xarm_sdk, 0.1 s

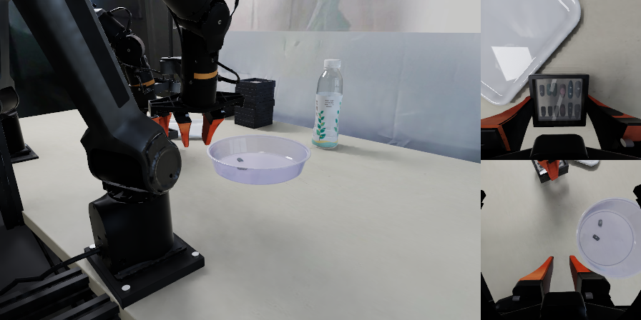R 193 -176 106, 15 31 -94, 92 -40 1, 33. L 274 89 41, 15 -1 -99, -4 -100 0, 86. Camera -194 -637 289, 69 63 -36, 67 -74 0
right.set_servo_cartesian([192.6, -176.2, 105.7, 179.2, -20.3, 66.7])
right.set_gripper_position(285)
left.set_servo_cartesian([274.4, 88.5, 41.1, 179.7, -8.5, -2.1])
left.set_gripper_position(733)

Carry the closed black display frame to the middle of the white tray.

right.set_gripper_position(291)
left.set_servo_cartesian([317.5, 121.7, 45.2, 179.9, -8.1, -2.8])
left.set_gripper_position(695)
